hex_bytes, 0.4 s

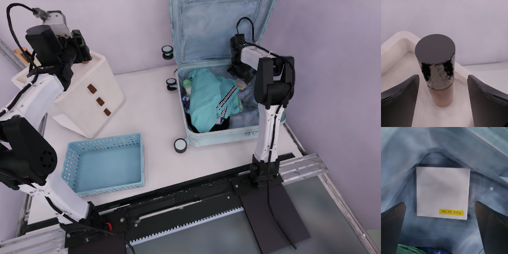R 269 645 711, 45 76 46, 70 2 -71, 84. L -428 412 612, -19 14 97, 98 2 19, 56. Camera 720, 0 85 53, 100 0 0

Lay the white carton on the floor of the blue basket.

8008008008008008000078248006F37FC7F97EC53F
